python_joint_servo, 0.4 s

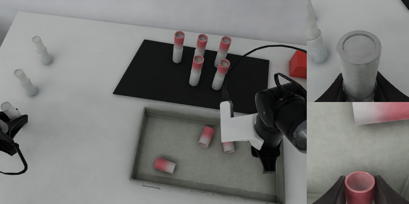R joints 19 113 -75 -9 59 -73, 355 -210 39, 4 -16 -99, 99 10 2, 24. L joints 38 101 -25 74 -56 -24, 327 342 61, 81 -34 -48, -39 -92 0, 23. Camera 91 -12 681, 47 8 -88, 17 -99 0
right.servo_j([0.339, 1.965, -1.314, -0.157, 1.031, -1.272])
right.gripper.move(0.024)
left.servo_j([0.666, 1.757, -0.430, 1.290, -0.978, -0.423])
left.gripper.move(0.023)

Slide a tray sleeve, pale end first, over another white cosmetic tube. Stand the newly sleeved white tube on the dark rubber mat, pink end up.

right.servo_j([0.582, 1.561, -0.926, -0.529, 0.539, -0.854])
right.gripper.move(0.013)
left.servo_j([0.412, 1.667, -0.615, 1.484, -0.944, -0.733])
left.gripper.move(0.011)
